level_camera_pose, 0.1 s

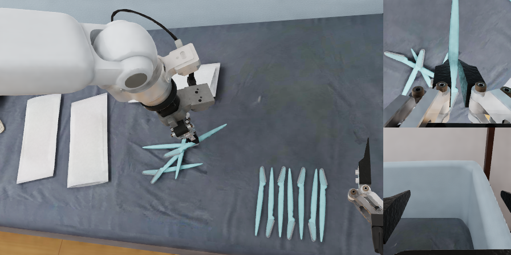R 111 485 208, 14 -3 99, 99 3 -14, 97. L -230 746 380, 6 100 -3, 33 -5 -94, 10. Camera 858, -27 84 46, 95 30 0
R528621302514497599599503486097 L443686345506600497533495406010

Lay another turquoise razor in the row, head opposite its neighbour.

L444685346504600498567496426000
